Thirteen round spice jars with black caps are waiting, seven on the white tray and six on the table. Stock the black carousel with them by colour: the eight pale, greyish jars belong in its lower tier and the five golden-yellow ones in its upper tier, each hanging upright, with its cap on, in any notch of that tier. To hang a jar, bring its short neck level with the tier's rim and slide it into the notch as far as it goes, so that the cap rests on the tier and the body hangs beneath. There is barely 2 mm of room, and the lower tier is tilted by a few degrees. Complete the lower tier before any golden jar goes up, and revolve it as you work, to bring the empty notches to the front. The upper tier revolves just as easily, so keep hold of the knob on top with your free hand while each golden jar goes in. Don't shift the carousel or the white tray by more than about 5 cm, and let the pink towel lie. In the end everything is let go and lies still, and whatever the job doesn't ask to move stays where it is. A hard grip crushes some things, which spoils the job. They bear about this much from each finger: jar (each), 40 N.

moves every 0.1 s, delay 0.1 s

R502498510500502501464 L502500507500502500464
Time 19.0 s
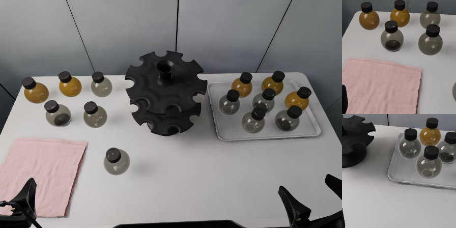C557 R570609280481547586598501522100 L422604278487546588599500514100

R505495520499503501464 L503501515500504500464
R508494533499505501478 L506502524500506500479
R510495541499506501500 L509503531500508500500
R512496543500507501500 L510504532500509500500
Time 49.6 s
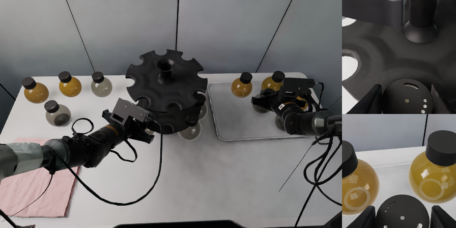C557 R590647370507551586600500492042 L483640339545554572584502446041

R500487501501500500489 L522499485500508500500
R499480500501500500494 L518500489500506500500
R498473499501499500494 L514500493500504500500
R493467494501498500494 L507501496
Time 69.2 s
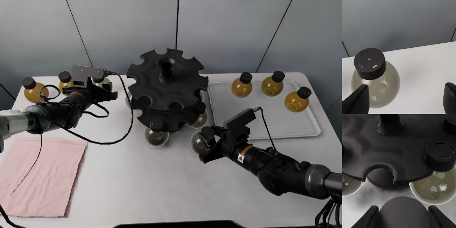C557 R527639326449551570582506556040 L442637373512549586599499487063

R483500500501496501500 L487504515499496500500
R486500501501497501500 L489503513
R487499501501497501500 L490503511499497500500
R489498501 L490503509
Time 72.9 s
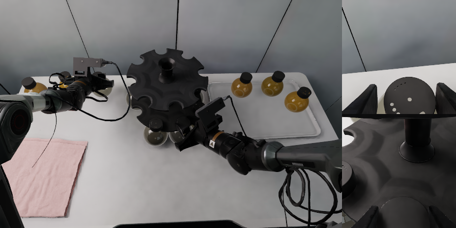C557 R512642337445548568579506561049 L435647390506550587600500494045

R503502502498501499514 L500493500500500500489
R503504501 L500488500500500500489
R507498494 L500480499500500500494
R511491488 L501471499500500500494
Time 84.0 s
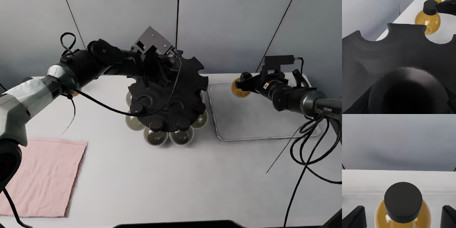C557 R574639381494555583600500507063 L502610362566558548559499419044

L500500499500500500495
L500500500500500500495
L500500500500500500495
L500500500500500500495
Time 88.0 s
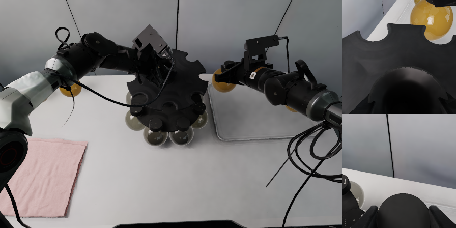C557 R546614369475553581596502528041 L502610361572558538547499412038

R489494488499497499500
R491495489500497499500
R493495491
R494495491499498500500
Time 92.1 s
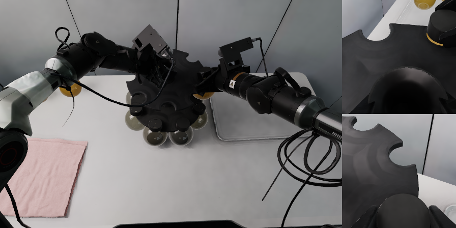C557 R528613361463553576590501544041 L502610361572558537547498412038

R499501502
hold
hold
hold
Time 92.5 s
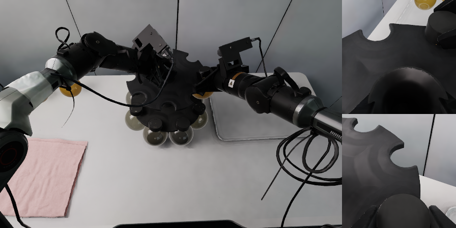C557 R528613362462553576590501544041 L502610361572558538547498412038

R500500501500500500523
R500500500500500500523
R504494492500500500514
R508489484
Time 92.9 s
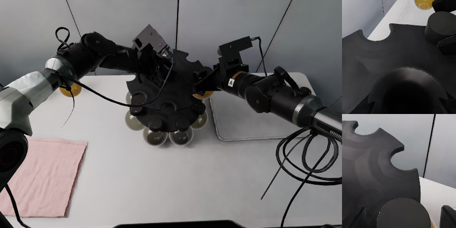C557 R527613362462552577590501544063 L502610361572558538547498412038

R519486477499502499500
R529486473498504499500
R533490474497505499500
R540501485497507498500
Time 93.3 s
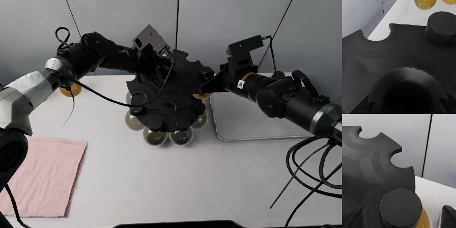C557 R533606355463551578591501542063 L502610361572558538547498412038

R544510495497510498500
R547516500497511499500
R535512500498508499500
R533511505499508498500
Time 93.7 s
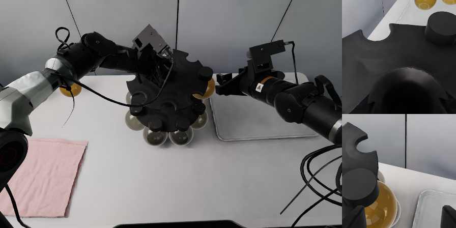C557 R546610355472553580595501532063 L502610361572558538547498412038

R534512509500509499500
R540517512499511499500
R530517509498508499500
R530520509498508499500
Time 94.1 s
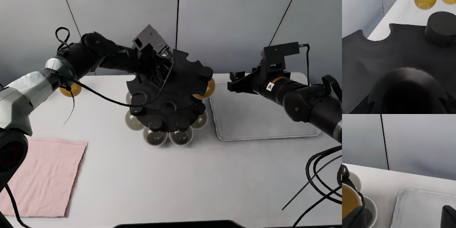C557 R556612360480552583598502522063 L502610361572558538547499412038

R533522512498508499500
R538525515498510499500
R529520510498507499500
R529520509498507499500
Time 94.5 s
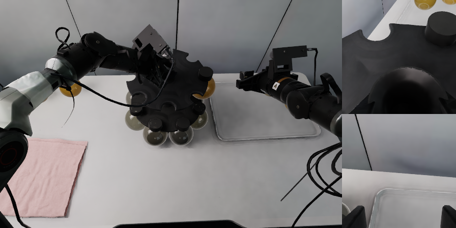C557 R566617365488553584599502513063 L502610361572558538547499412038

R532520511498508499500
R537523514498509498500
R528517510498507499500
R529515512499507499500
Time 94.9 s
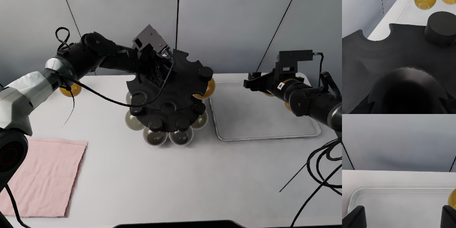C557 R575624369495554584600501505063 L502610361572558538547499412038

R532515514499508499500
R538518517499509499500
R529514511499507500500
R529515511499506500500
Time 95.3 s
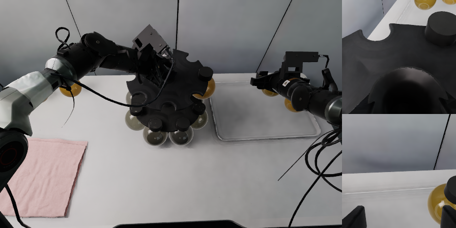C557 R585629374503555584600500497063 L502610361572558538547499412038

R530515513500506500500
R532516514500506500500
R528514511499506500500
R523512509499505499500
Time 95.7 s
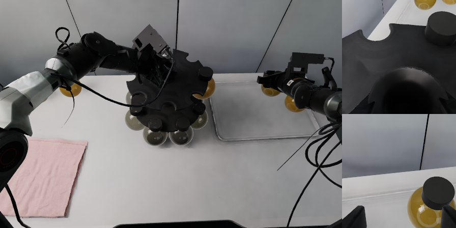C557 R594634379508555583600501490063 L502610361572558538547499412038

R520510507499504499500
R517509505499503500500
R515507504
R513506503500502500500
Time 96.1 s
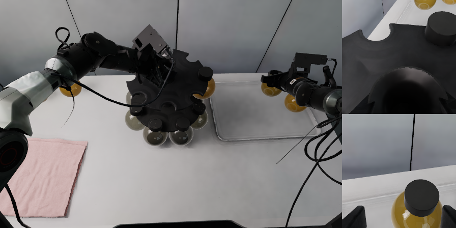C557 R599636381511555583599500487063 L502610361572558538547499412038

R511505502
R511505502499502499500
R511505502
R511505502499502500500
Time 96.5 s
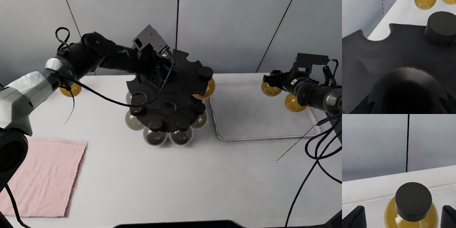C557 R601637383512554583599500485063 L502610361572558538547499412038

R509505500
R506504499
R504502498
R503502498
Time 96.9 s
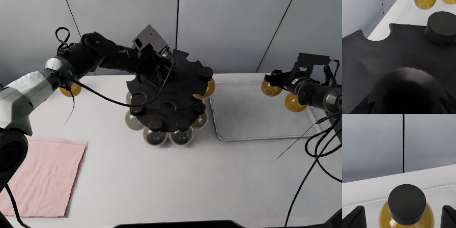C557 R603638383513554583599501484063 L502610361572558538547499412038

R503502498
R503502498
R503502498
R502501498
R501501498
R500501499
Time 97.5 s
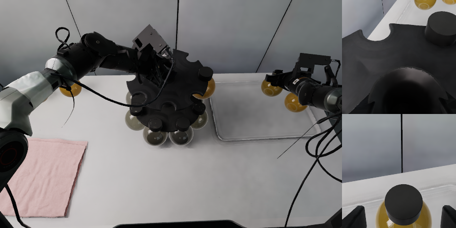C557 R603638383513554583599501484063 L502610361572558538547499412038

R500502499
R499501499
R499501499
hold
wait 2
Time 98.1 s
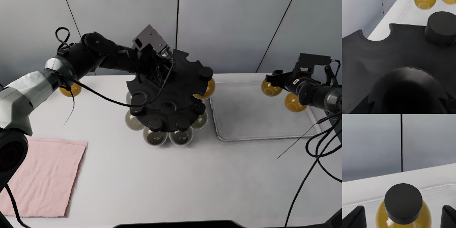C557 R603638383513555582599500484063 L502610361572558538547499412038

R501505505
R502510511
R503515516
R503515518
R503512517
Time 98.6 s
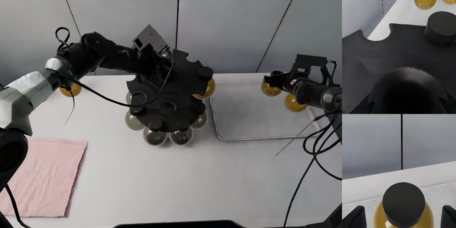C557 R604644386513557581599500484063 L502610361572558538547499412038

R503508516
R503503513503500499500
R502501511503500499500
R502498508
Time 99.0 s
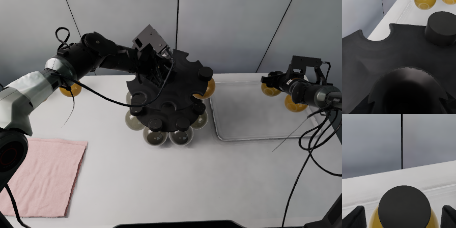C557 R604647390513557581599500484063 L502610361572558538547499412038

R501497506
R501496505503501500494
R501495504503501500494
R501495504502500500489
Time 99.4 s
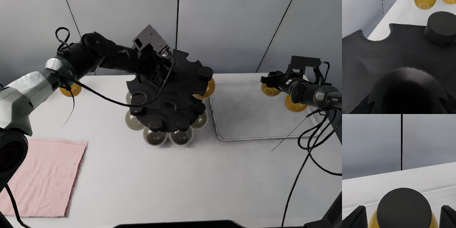C557 R605648390513557581599500484058 L502610361572558538547499412038

R500496504502500500489
R500497503502500500489
R500498502501500499489
R500499501501500500489
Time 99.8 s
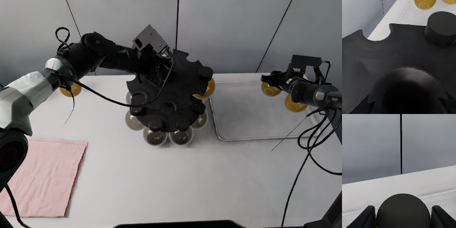C557 R605647391514555582599500484042 L502610361572558538547499412038

R500500500500500500489
R500500500500500500489
R499500500500500500494
R500500500500500500494
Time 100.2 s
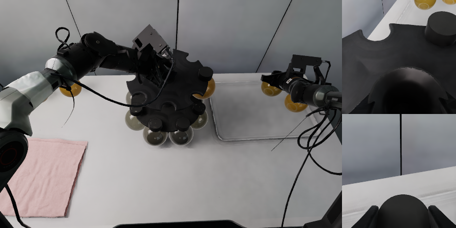C557 R605647391514555582599500483040 L502610361572558538547499412038

R500491500500500500494
R500482500500500500505
R496469496500499500500
R492455492
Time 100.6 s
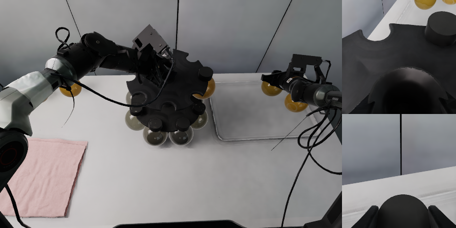C557 R605645391514556582599500484040 L502610361572558538547499412038

R479451481501496500500
R466455471501494500500
R460469466500493500500
R461482466499492500500
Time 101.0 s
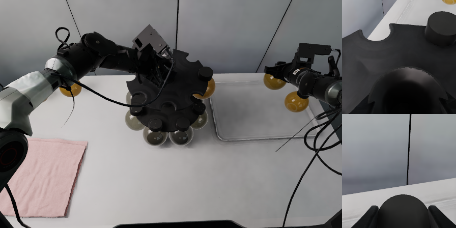C557 R597629384510553584599500489040 L502610361572558538547499412038

R465488468498493501500
R466490468498493501500
R465490468499492500500
R465490468500492500500
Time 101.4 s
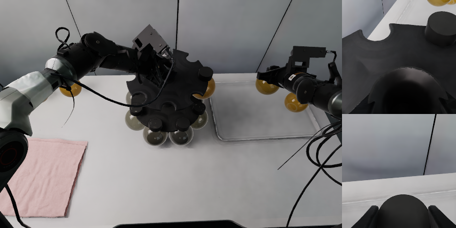C557 R586625374503554584600501496040 L502610361572558538547499412038

R465490468500492500500
R466490468500492500500
R466490468500491500500
R466492468500491500500
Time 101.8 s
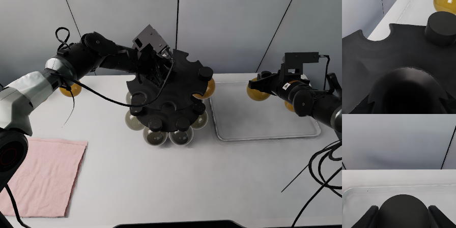C557 R575622365495553584600500506040 L502610361572558538547499412038

R466493467499490500500
R466493468499490500500
R466494468499490501500
R465494468499490501500
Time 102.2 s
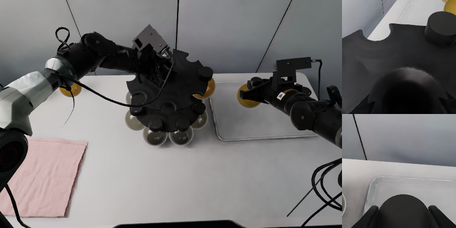C557 R564619355485553584599500517040 L502610361572558538547499412038

R465494468499489501500
R465494469499489500500
R464494470499488500500
R464494470499488500500
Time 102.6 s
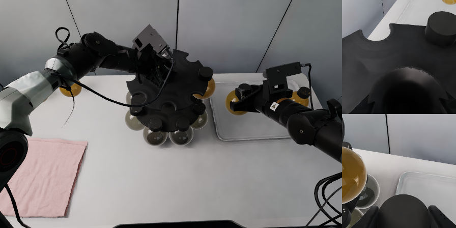C557 R552616347474552581595501530040 L502610361572558538547499412038

R463494472499488500500
R465494475499488500500
R469494478499489500500
R476495483499492499500
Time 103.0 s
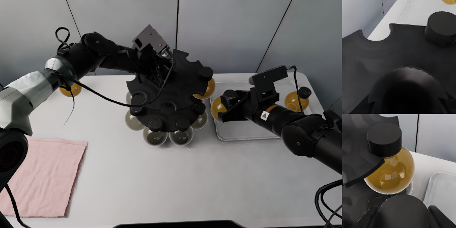C557 R540614339463553577590501543040 L502610361572558538547499412038

R480494487499493499500
R482493490500494500500
R484492492500495500500
R487493493501496500500
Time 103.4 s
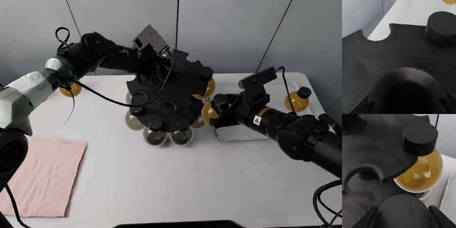C557 R534613336458553573587502549040 L502610361572558538547499412038

R490494494500497500500
R491495495500497500500
R491495495
R491496495500497499500
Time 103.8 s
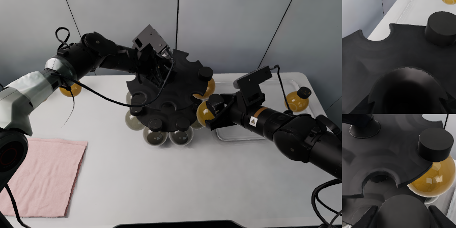C557 R530612335456553572586501552040 L502610361572558538547499412038

R492497496
R495498497
R498500498
R499501498
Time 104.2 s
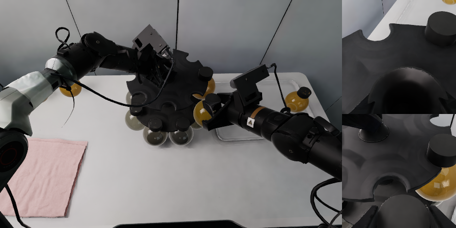C557 R529610334454552572585501553040 L502610361572558538547499412038

R500501498
R500502498
hold
hold
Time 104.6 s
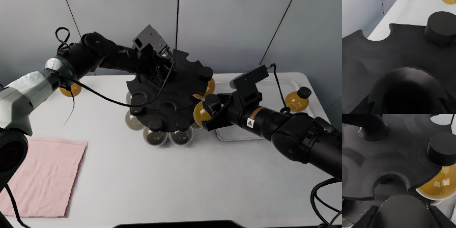C557 R529611334455553572585501553040 L502610361572558538547499412038

hold
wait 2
R496499503501499501500
R491500507502498502500
R488500510503498502500
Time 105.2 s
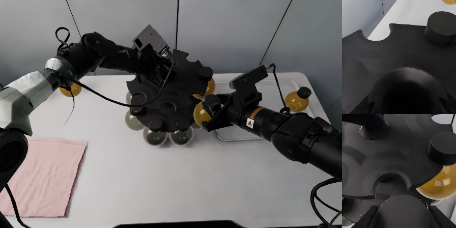C557 R528611334454553571584500554040 L502610361572558538547499412038

R486498512503499503500
R487497511502499503500
R489497511
R490498510
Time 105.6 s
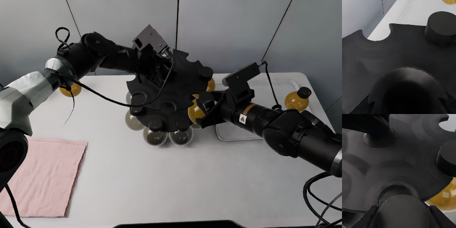C557 R524612337452552571584501555040 L502610361572558538547499412038

R490499510
R490498510
R490497510502499502500
R492496507
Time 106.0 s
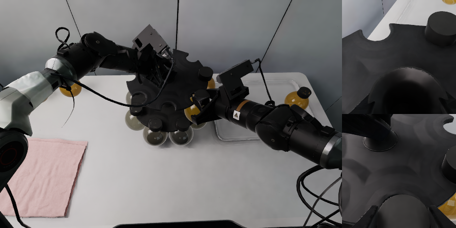C557 R522613340452552571583501555040 L502610361572558538547499412038

R492495507
R493496507
R494499506501499501500
R495502504500499500500
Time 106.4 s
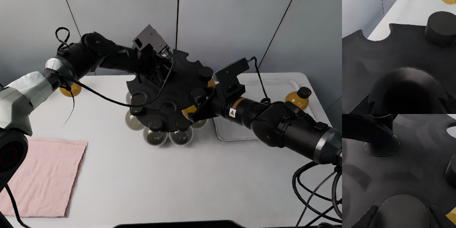C557 R520613341452552571583501556040 L502610361572558538547499412038

R497504503
R498503502
R498502502
R499501502
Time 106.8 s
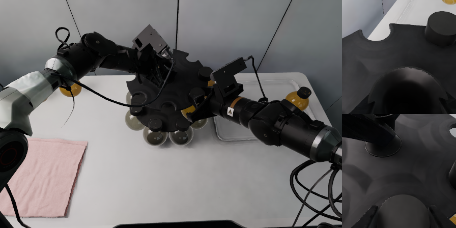C557 R520613342452552570582500557040 L502610361572558538547499412038

R499501502
R499501501
R499501502
R499501502
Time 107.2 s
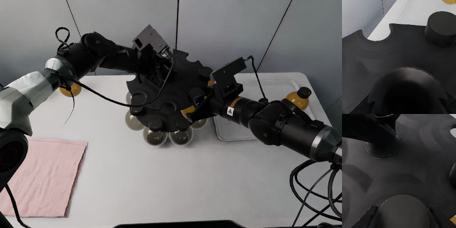C557 R520613342452552570582500557040 L502610361572558538547499412038

hold
hold
hold
hold
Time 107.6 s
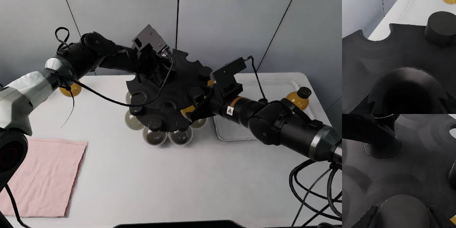C557 R519613342451552570582501557040 L502610361572558538547499412038

hold
hold
R500501500499500499524
R500501500499500499524
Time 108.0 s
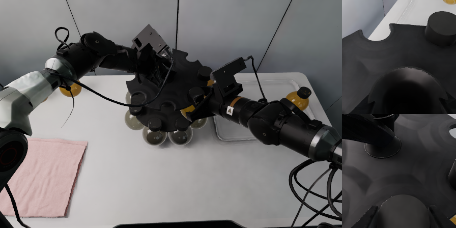C557 R519614342451552570583501556049 L502610361572558538547499412038

R500500499500500499514
R501499498
R501499498
R501499498
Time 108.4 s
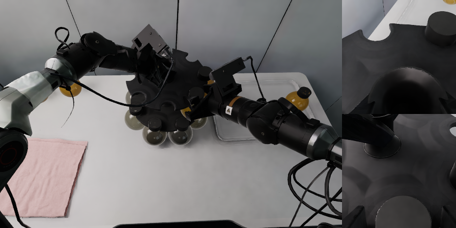C557 R519614343451552570583502556063 L502610361572558538547499412038

R501499498
R504495494
R507490490
R515484483
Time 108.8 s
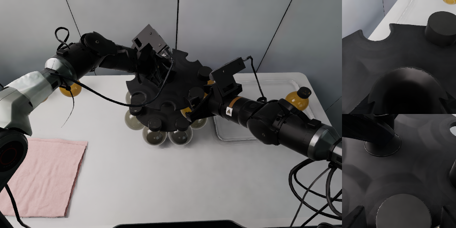C557 R520612341452552570583501556063 L502610361572558538547499412038

R522482478499502500500
R532489482499505500500
R540498489498508500500
R537504496498508499500
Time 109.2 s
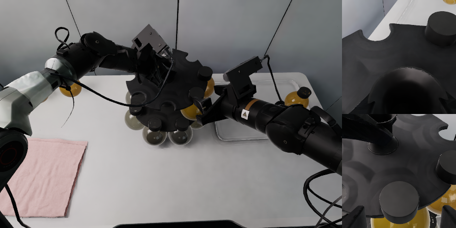C557 R528607336454552572584500554063 L502610361572558538547499412038

R538508501498510500500 L500500500500498500500
R540510504499512500500
R536509504499510500500 L499500500500497500500
R536509507500511500500 L499500501500494500500
